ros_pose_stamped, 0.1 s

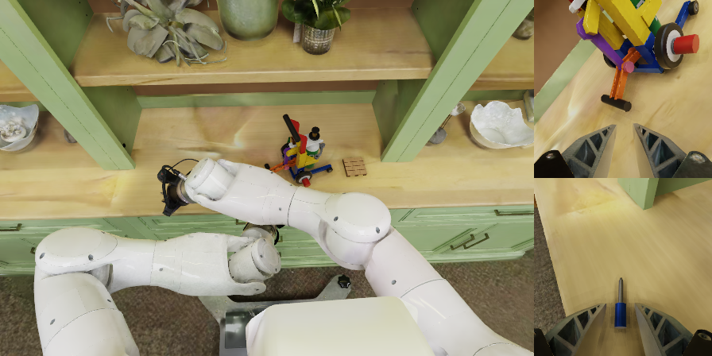R 489 322 21, 31 58 -76, 89 -46 1, 30. L 477 31 51, 85 -16 -50, -48 -62 -62, 15. Camera 85 53 809, 50 -2 -87, -5 -100 0
right_pose: {position: {x: 0.4894, y: 0.3221, z: 0.0207}, orientation: {x: -0.801, y: -0.486, z: -0.302, w: 0.177}}
right_gripper: {position: 0.0305}
left_pose: {position: {x: 0.4775, y: 0.0311, z: 0.0514}, orientation: {x: -0.763, y: 0.407, z: -0.479, w: 0.150}}
left_gripper: {position: 0.0151}

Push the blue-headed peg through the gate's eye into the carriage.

right_pose: {position: {x: 0.4908, y: 0.3250, z: 0.0147}, orientation: {x: -0.801, y: -0.487, z: -0.301, w: 0.177}}
right_gripper: {position: 0.0313}
left_gripper: {position: 0.0153}
